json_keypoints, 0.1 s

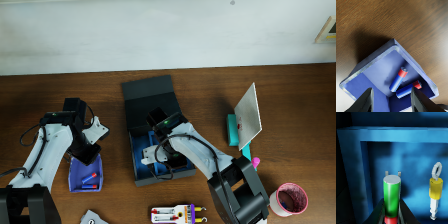R 349 -24 49, -4 -2 -100, 99 16 -4, 13. L 359 249 98, -2 0 -100, -55 -83 1, 34. Camera 60 -7 941, 47 0 -88, -3 -100 -1
{"right": {"points": [353.3, -21.7, 169.1, 332.5, -27.0, 49.8, 365.2, -21.7, 48.5]}, "left": {"points": [361.1, 249.4, 217.8, 344.1, 226.7, 98.1, 373.9, 271.8, 97.5]}}

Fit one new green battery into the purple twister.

{"right": {"points": [344.8, -18.2, 250.6, 336.2, -20.1, 130.5, 356.0, -17.3, 130.7]}, "left": {"points": [361.1, 249.4, 217.8, 344.2, 226.9, 98.1, 373.8, 271.8, 97.5]}}
